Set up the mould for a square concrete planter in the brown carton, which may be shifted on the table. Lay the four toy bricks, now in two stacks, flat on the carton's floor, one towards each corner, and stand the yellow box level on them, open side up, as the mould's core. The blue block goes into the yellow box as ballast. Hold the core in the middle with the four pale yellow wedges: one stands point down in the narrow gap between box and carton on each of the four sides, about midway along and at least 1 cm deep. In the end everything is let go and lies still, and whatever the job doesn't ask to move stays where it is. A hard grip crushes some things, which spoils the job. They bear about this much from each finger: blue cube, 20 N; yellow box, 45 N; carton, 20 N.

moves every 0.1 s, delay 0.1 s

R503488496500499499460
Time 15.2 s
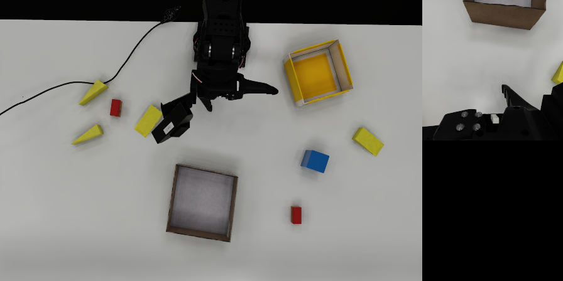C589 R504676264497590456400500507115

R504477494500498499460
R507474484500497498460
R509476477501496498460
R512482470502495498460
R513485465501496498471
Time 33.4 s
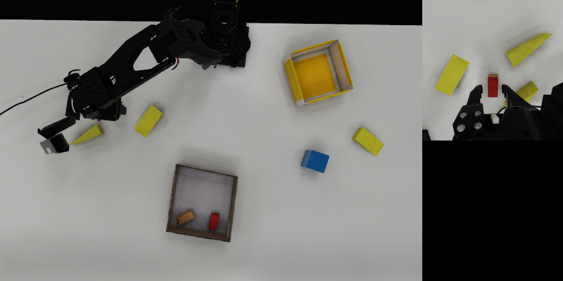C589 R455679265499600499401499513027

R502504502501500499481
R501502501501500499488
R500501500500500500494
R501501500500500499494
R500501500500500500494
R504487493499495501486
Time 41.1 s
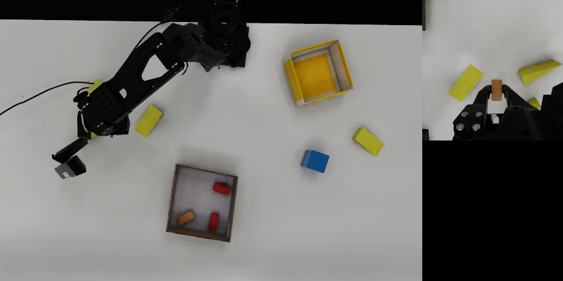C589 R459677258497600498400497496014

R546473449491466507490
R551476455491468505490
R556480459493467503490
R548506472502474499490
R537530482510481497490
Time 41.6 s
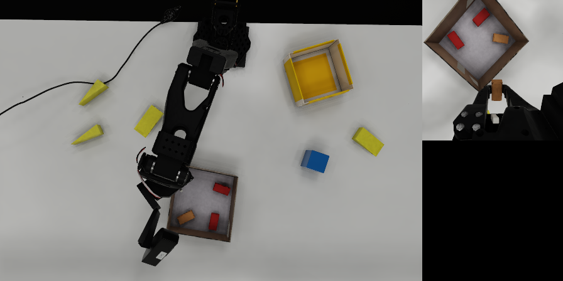C589 R484664233493598480420483443014

R515541498514492497490
R498538507511501498490
R495529508508503498490
R497522508507502498490
R499510503503500499490
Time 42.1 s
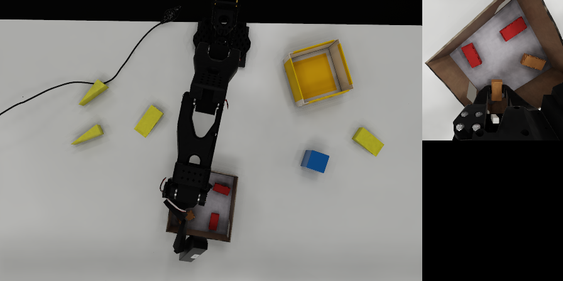C589 R492681230500600498429498430014

R499504502
R499502501
hold
hold
hold
R500500500500500500514
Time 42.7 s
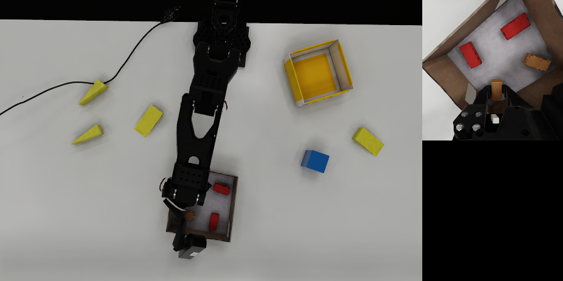C589 R492683231500600500429500430014

R501500500500500500506
R503489497498499501500
R504478494496498501500
R513463491489501502500
R522452489484505502500
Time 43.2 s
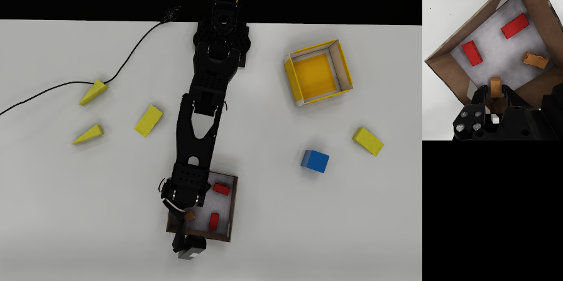C589 R492679230500600498428499431020

R541458504488518498500
R555473519494529494500
R556484533499531492500
R554489541501533491500
R548494548503528492500
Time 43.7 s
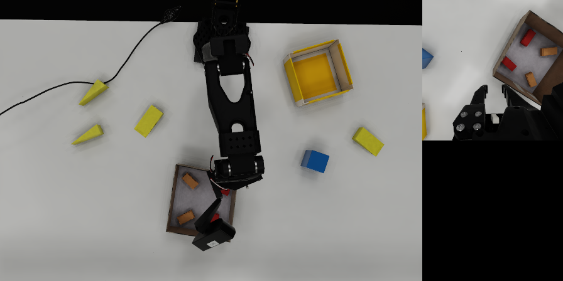C589 R515664238503599486404498471020

R543499552504521494500
R537502557506509498500
R533504560507497501500
R526505559506486504500
R520506559506476507500
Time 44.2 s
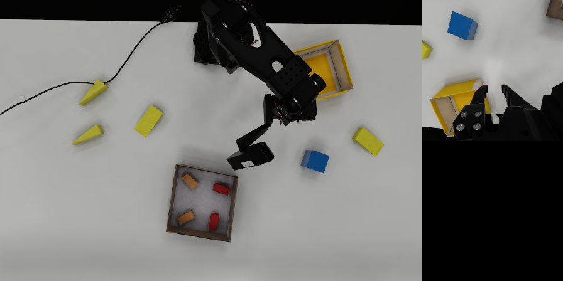C589 R535664262507600493400506496020

R511511539503482505500
R505516519501491502500
R501511507
R500503503
hold
